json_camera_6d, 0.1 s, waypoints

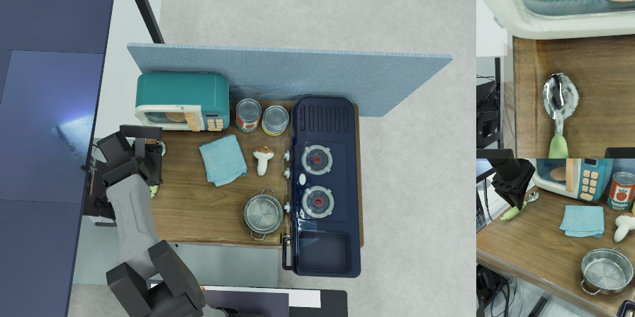R -224 43 885, 4 -20 98, 100 7 -2, 17. Camera 894, 0 -22 -98
{"arm": {"position": [-0.224, 0.043, 0.885], "rotation": [0.063, -0.977, -0.204, 0.997, 0.070, -0.025], "gripper": 0.017}}

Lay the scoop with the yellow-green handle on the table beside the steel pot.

{"arm": {"position": [-0.219, 0.043, 0.871], "rotation": [0.066, -0.974, -0.217, 0.997, 0.074, -0.033], "gripper": 0.000}}
